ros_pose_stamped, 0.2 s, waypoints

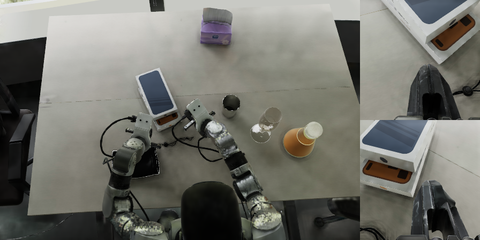R 420 21 41, 67 53 -52, 61 -79 -2, 0. L 365 149 44, 63 -24 -74, -33 -94 2, 0. Camera -3 59 1077, 36 -1 -93, -6 -100 -1
right_pose: {position: {x: 0.4195, y: 0.0211, z: 0.0408}, orientation: {x: -0.827, y: -0.280, z: -0.459, w: 0.165}}
right_gripper: {position: 0.0000}
left_pose: {position: {x: 0.3650, y: 0.1492, z: 0.0440}, orientation: {x: 0.921, y: -0.154, z: 0.352, w: 0.072}}
left_gripper: {position: 0.0000}

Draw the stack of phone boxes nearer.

right_pose: {position: {x: 0.4186, y: 0.0351, z: 0.0207}, orientation: {x: -0.828, y: -0.281, z: -0.457, w: 0.162}}
left_pose: {position: {x: 0.3821, y: 0.1411, z: 0.0309}, orientation: {x: 0.918, y: -0.146, z: 0.363, w: 0.065}}
